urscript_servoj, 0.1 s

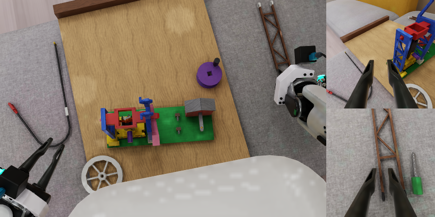R joints -50 -48 83 35 97 -14 4, 340 -295 30, 63 -7 -77, -14 -99 -2, 15. L joints -4 79 -38 -22 -53 -1 -14, 254 193 172, 74 -59 -33, -63 -77 -6, 18. Camera 163 17 781, 19 -4 -98, -20 -98 0
servoj([-0.8652, -0.8363, 1.4543, 0.6109, 1.6955, -0.2506, 0.0688]) # right
rq_move(152) # right
servoj([-0.0658, 1.3757, -0.6685, -0.3817, -0.9262, -0.0107, -0.2466]) # left
rq_move(135) # left

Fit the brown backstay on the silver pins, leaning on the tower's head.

rq_move(146) # right
servoj([-0.0519, 1.3894, -0.6627, -0.4015, -0.9757, 0.0022, -0.2433]) # left
rq_move(136) # left
